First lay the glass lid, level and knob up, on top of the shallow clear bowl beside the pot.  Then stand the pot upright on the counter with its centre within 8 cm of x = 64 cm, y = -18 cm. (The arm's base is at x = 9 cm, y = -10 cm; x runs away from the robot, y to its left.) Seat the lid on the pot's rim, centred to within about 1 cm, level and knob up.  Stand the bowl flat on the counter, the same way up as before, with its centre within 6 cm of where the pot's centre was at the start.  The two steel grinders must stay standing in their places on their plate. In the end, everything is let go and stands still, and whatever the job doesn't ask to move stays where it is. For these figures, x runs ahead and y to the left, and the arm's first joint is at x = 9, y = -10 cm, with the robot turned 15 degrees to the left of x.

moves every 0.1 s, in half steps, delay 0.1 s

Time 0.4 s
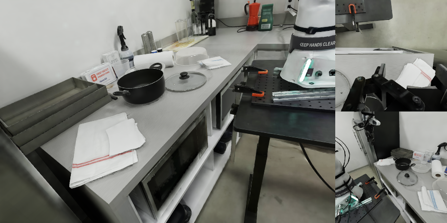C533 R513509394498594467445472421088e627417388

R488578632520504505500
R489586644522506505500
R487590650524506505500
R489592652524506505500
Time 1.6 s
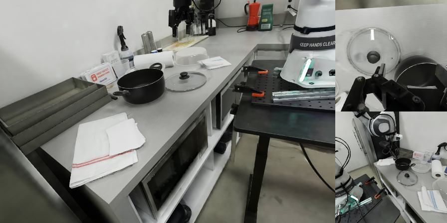C533 R509548458487599503435494424088e597416404

R476612627516502501500
R478618617514500502500
R477618599510498502500
R479616587508498500500
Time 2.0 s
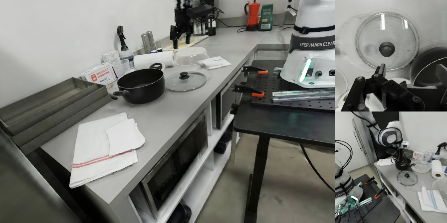C533 R508561472486599509434498425088e585420414

R480604571506498500500
R482590559
R482574549
R483562543
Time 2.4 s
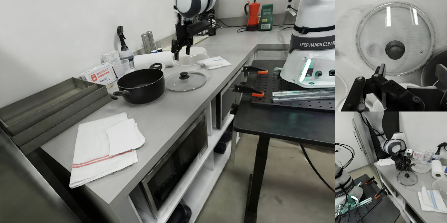C533 R508576480487598511433500426088e573428424

R483550537
R485542530
R485534526
R485528522
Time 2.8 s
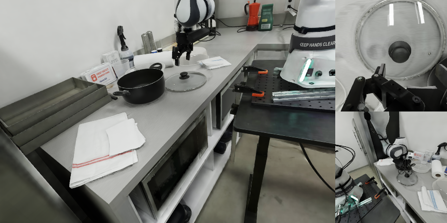C533 R507584483487598512433500425088e568433429

R487524520
R487520520
R489514516
R489508516
